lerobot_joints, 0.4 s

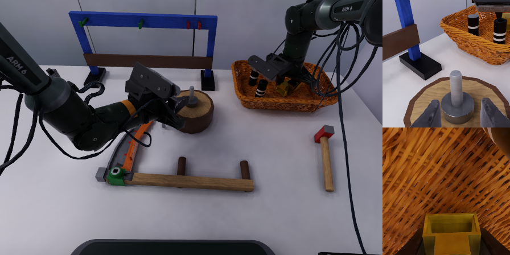R joints 4 138 -108 -17 59 -111, 502 -326 40, 14 -22 -96, 84 54 0, 36. L joints -34 121 -40 9 -63 0, 363 1 109, 69 -68 -26, -70 -71 1, 31. Camera -19 -18 439, 65 -3 -76, 0 -100 3
{"right_j1.pos": 3.6, "right_j2.pos": 138.1, "right_j3.pos": -108.1, "right_j4.pos": -16.8, "right_j5.pos": 58.8, "right_j6.pos": -110.9, "right_grip.pos": 36, "left_j1.pos": -33.6, "left_j2.pos": 120.7, "left_j3.pos": -39.5, "left_j4.pos": 9.2, "left_j5.pos": -62.5, "left_j6.pos": -0.4, "left_grip.pos": 31}

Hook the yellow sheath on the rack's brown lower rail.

{"right_j1.pos": 4.5, "right_j2.pos": 133.6, "right_j3.pos": -107.1, "right_j4.pos": -17.0, "right_j5.pos": 61.9, "right_j6.pos": -110.6, "right_grip.pos": 0, "left_j1.pos": -30.0, "left_j2.pos": 117.1, "left_j3.pos": -35.8, "left_j4.pos": 19.8, "left_j5.pos": -62.8, "left_j6.pos": 2.4, "left_grip.pos": 70}
